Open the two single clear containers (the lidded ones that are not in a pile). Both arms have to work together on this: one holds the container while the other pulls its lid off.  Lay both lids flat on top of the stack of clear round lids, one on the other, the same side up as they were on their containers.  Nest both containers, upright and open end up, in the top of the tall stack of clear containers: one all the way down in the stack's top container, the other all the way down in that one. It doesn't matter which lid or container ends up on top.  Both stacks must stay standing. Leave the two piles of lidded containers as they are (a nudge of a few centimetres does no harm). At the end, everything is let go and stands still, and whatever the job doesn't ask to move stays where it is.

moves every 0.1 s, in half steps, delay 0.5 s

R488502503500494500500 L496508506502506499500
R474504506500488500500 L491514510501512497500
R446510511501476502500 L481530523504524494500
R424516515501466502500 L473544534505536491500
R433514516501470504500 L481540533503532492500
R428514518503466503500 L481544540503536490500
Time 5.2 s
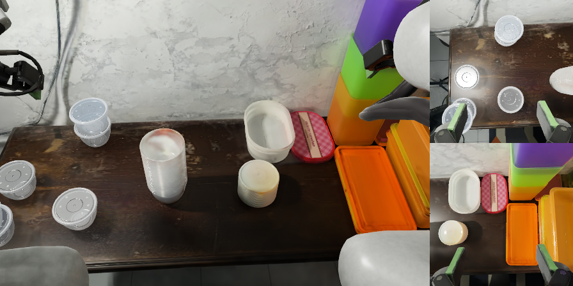C548 R584608390497587550600500506091e581570239 L410614379497589546600501504091e433568232

R423514522503464503500 L478546543503538492500
R431512521503466503500 L480540540504536494500
R423514522504464505500 L474544543505538491500
R417516524502460506500 L470544544505542491500
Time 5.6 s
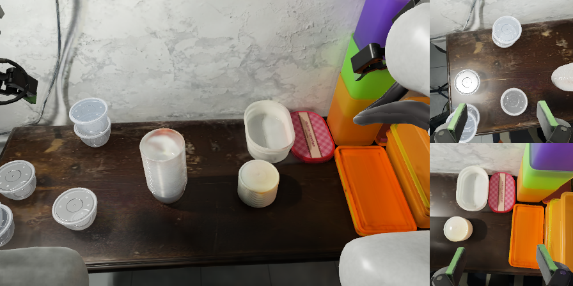C548 R575610391491587548598500518091e585569241 L406619381506587548600498492091e429566234

R427514523502464506500 L471534542505536491500
R421514523501462504500 L468538543505538491500
R417514524503460503500 L467540546505540491500
R426510525503464503500 L469534542503536492500
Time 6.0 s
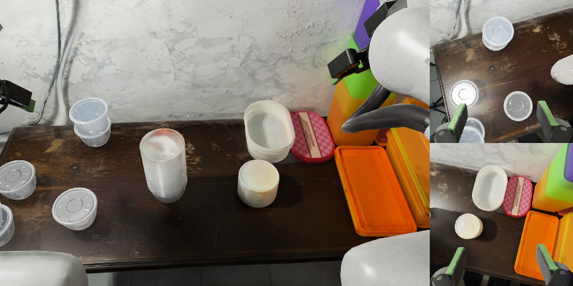C548 R565612393483587547594500534091e592566244 L403626385517586548597495475091e419562239

R422508527501464504500 L466540544503538492500
R417508529501462504500 L463542543505540491500
R427504527501466504500 L467538537503536492500
R419506530501462504500 L465542536503540490500
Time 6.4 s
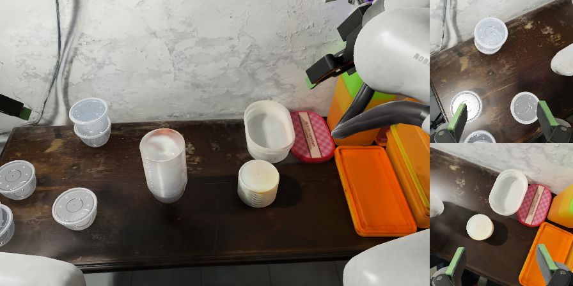C548 R553615394473586543586501551091e598563250 L398633389529584546590492456091e408559246

R416508531501460504500 L464544534503542490500
R426506530501466504500 L467536530501538491500
R420508532501464504500 L462540530501540493500
R416508533503462503500 L462542530503542492500
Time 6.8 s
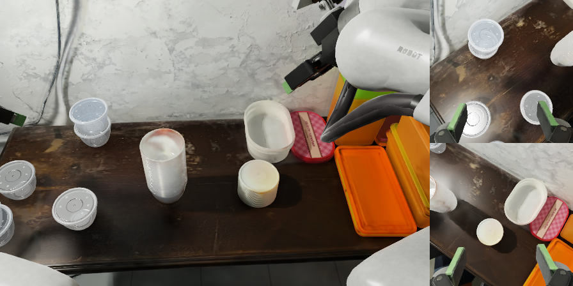C548 R541618396465586538576502565091e603558259 L393641394540581542580491441091e397557256

R426506531503466503500 L465536527503538492500
R421506534503464503500 L463538526503540490500
R415508534503462503500 L460540524503542490500
R425506532504466505500 L463534521503538490500
